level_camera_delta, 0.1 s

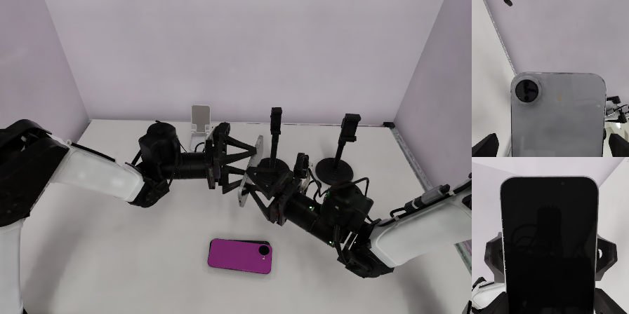R 39 457 438, -79 -7 61, 10 97 24, 71. L 32 449 480, 100 -3 1, -3 -97 -25, 93. Camera 676, 0 67 75, 100 -1 0

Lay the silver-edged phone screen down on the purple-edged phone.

R500500500500500500479 L500496500501499499501
